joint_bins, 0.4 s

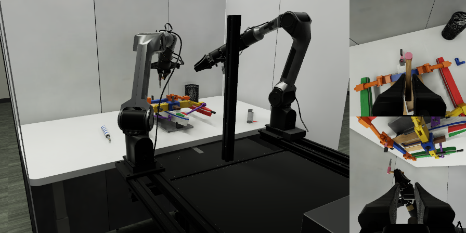R joints 9 78 -49 70 38 79, 328 -127 260, 53 68 -51, -83 54 -13, 24. L joints -40 122 -113 22 52 -34, 461 -16 208, 58 -15 -80, -26 -97 0, 9. Camera -816 626 453, 84 -46 -29, -49 -87 -1

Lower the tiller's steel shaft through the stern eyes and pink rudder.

128 128 129 130 126 126 64 137 139 136 131 111 125 0
